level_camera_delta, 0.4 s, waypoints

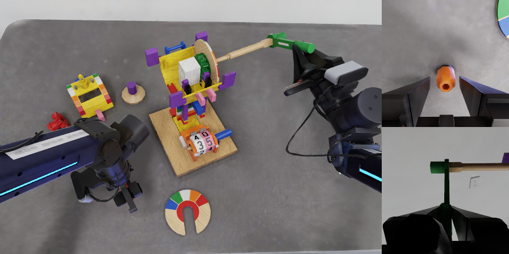R 234 418 438, -42 -21 88, -90 -2 -43, 18. L -143 669 226, -1 100 0, 51 0 -86, 43. Camera 700, 2 86 51, 100 -2 0

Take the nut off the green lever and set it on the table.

R499500500498500500482 L500474498501501500501
